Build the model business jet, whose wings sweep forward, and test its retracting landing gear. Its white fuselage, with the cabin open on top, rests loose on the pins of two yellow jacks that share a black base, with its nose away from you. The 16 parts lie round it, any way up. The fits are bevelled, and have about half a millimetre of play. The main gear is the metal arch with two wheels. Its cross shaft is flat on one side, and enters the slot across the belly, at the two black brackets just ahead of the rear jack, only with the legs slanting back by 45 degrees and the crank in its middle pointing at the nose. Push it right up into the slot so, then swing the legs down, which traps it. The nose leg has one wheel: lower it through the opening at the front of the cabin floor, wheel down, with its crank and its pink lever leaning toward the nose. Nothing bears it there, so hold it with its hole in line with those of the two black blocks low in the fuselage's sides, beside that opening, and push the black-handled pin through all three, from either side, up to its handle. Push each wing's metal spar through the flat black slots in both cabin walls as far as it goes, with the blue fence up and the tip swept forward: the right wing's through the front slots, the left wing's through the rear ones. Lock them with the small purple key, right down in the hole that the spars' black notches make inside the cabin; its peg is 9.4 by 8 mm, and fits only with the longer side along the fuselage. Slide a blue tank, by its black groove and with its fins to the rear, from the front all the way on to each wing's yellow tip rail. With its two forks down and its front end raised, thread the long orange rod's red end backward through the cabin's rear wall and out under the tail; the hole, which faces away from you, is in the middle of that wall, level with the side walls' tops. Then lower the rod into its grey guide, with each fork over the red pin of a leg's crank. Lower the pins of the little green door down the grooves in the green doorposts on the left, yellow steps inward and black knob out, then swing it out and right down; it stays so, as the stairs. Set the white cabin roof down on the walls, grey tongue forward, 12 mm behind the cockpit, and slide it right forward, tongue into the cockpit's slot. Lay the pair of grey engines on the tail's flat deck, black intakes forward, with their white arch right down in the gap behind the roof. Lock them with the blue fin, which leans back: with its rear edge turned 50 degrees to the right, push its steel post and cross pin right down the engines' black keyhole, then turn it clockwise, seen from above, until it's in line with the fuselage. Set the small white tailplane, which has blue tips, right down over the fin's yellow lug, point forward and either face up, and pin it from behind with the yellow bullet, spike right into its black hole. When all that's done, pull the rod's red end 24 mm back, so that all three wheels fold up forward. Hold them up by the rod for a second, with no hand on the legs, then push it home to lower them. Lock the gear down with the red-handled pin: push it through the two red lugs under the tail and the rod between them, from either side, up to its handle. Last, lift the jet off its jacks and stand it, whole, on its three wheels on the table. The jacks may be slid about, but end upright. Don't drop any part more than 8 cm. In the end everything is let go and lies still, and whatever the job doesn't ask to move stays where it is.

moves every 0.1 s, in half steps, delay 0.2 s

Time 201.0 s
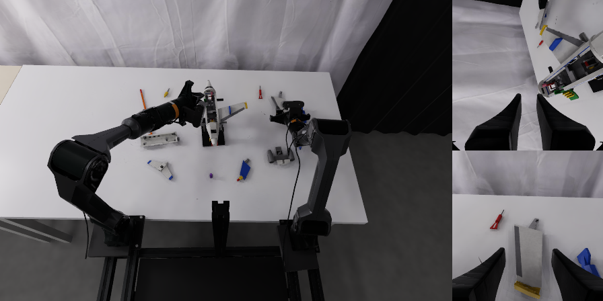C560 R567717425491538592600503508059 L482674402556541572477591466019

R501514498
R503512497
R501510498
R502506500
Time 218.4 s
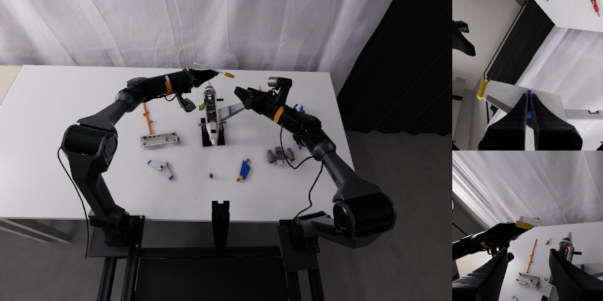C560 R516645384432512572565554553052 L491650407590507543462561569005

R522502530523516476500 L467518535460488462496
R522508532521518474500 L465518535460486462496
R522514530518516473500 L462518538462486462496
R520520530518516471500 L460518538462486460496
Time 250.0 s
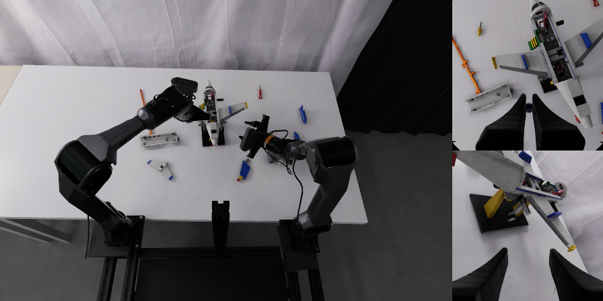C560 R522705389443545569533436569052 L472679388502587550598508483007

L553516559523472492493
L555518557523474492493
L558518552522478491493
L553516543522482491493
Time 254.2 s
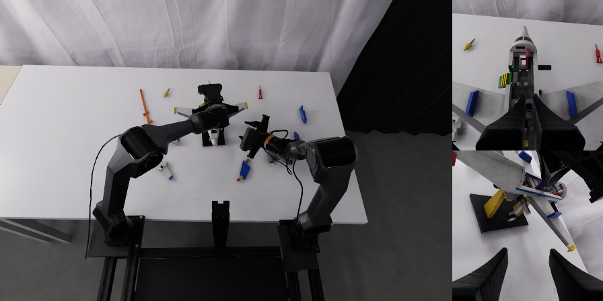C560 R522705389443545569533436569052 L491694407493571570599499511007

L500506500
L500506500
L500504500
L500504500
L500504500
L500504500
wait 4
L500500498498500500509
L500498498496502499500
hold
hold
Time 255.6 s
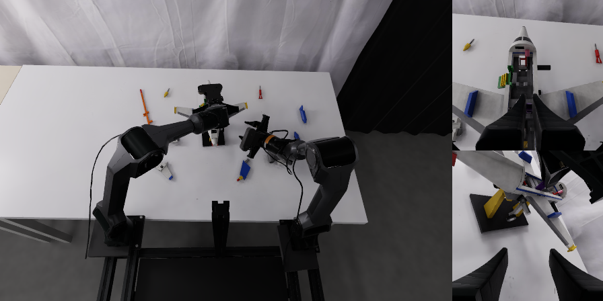C560 R522705389443545569533436569052 L492694407493571570599499510008

hold
hold
hold
hold
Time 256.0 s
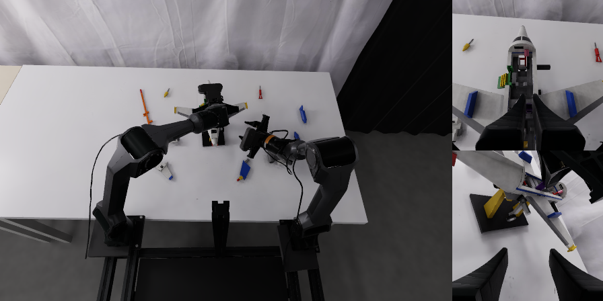C560 R522705389443545569533436569052 L492694407494571570600499510008

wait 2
L501500498498498500500
L501502498
L503506495499498502500
L501508496499496504500
L499508496
L499506496
L499508494
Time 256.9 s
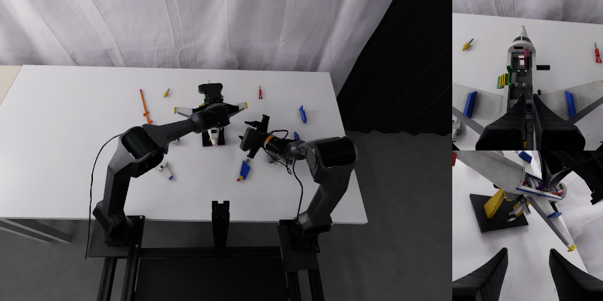C560 R522705389443545569533436569052 L492694407493571570599500511008

L499508494
L499508494
L501508494
L501506496
L501506496
L501506496
L501506496
L501502494
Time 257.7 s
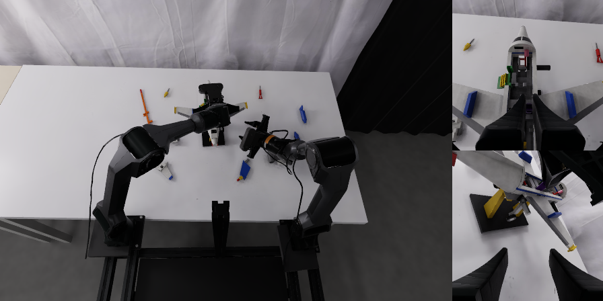C560 R522705389443545569533436569052 L492694407492571570599500511008

L501498494499498504500
L501498494
L501498496
L501500496
L501498496
L501498496
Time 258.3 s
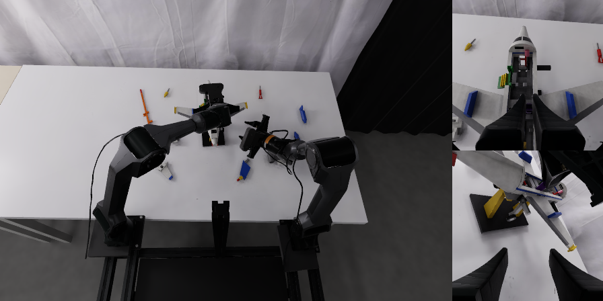C560 R522705389443545569533436569052 L492694407491571570599501512008

L501500496
L501500496
L501500496
L501500496
L501498496
hold
L500504498502500501500
L500506498
L500512498504500501500
L500516498
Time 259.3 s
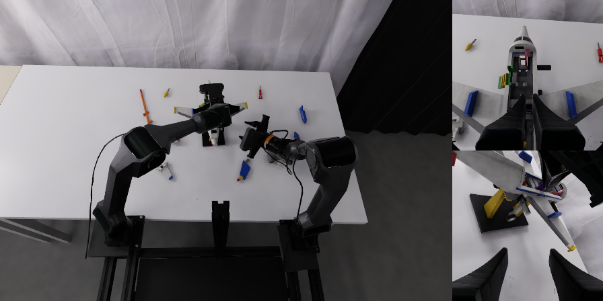C560 R522705389443545569533436569052 L492694407490571570599502512008

L500514498
L498514499
L496514499
L497514497
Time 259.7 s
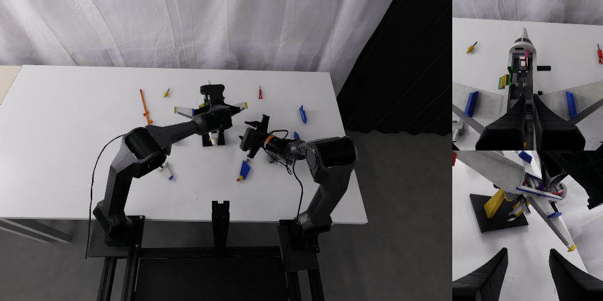C560 R522705389443545569533436569052 L492694407490569572599503512008

L498514499
L498514499
L496512499
L496512499
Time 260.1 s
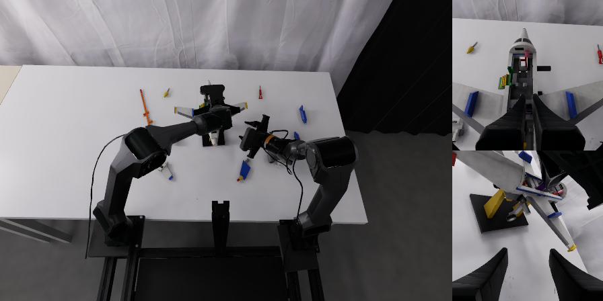C560 R522705389443545569533436569052 L492694407490569572599503512008

L498494499500500500490
L496476499
L496460499
L498442500
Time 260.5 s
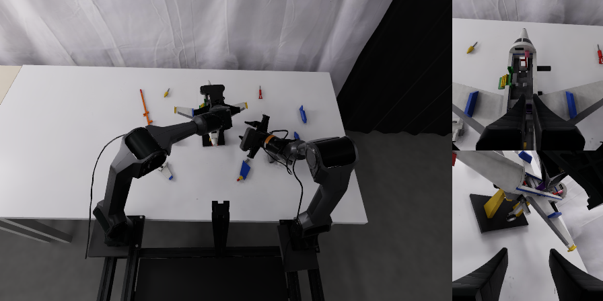C560 R522705389443545569533436569052 L492694407489569572599503511007

L499446502
L498450507505500497493
L497452511509500496493
L495452514509500496493
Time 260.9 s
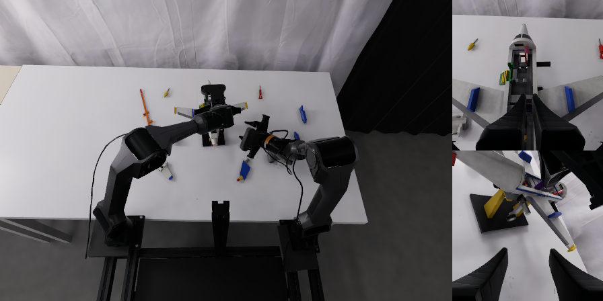C560 R522705389443545569533436569052 L493694405489572569599505511007

L497452513509500496493
L495452514509498496493
L495458512509498496493
L496470509507500496493
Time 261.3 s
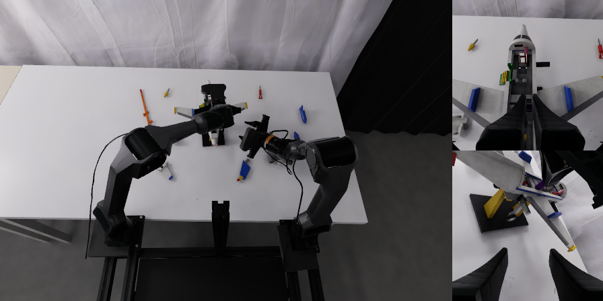C560 R522705389443545569533436569052 L493692405489571569599504511007

L496484507
L497496505
hold
hold
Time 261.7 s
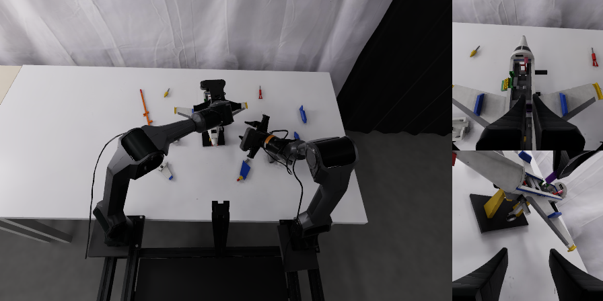C560 R522705389443545569533436569052 L493688406490569572599503511007

hold
hold
hold
hold
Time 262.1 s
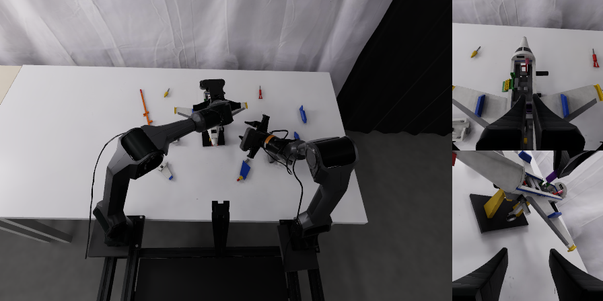C560 R522705389443545569533436569052 L492688406490569572599503511007

R493484481496502507487 L509492494493504487493
R485468464492504516487 L516478488487508472493
R479450447484508527478 L523470484483510463493
R475440440481510533484 L526468481482512459493
R482454453484510527492 L523480484485510471493
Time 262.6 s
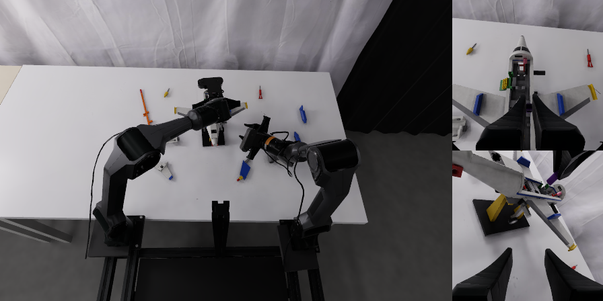C560 R520701384441543569539441570033 L493685405499573568599492510007

R490462465482510527500 L523478484484512469494
R493462473481512531500 L527476483483512465494
R495460479476514539500 L528466481482514459494
R496462482477514541500 L532464480481514455494
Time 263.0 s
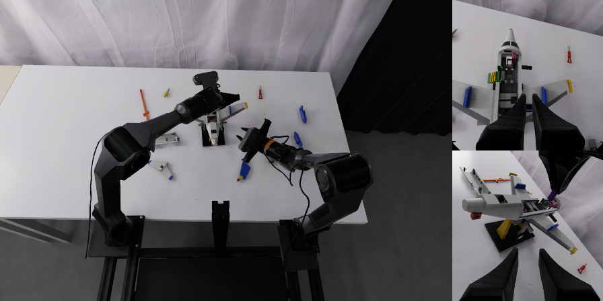C560 R518693377438539568555459573026 L496680403519578560596472506007

R497462488475512541500 L532464480481516455494
R496460491477512542500 L534462479481516455494
R499460494477512542500 L534460479481514455494
R500460498479512542500 L534458479482514453494
